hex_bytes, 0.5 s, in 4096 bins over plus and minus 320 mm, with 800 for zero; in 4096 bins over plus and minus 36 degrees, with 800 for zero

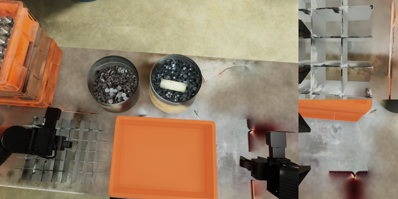R 366 783 -7, 0 97 26, 100 0 -2, 57. L -368 918 58, 0 100 0, 100 0 -7, 43. Camera 960, 0 96 27, 100 0 0

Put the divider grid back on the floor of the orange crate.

8008008008008008007547FA8006EC800800800B4E
